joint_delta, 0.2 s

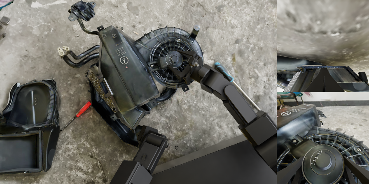R joints -23 4 19 -73 -13 17 23, 571 -23 303, 78 54 -31, 56 -83 -1, 67. L joints 28 -20 -73 67 -30 -59 -51, 346 204 41, 34 40 -85, -77 64 -1, 0. Camera 373 196 1465, 11 -4 -99, -34 -94 0

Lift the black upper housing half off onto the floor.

R514511481483504479499459 L500502498494499498501500
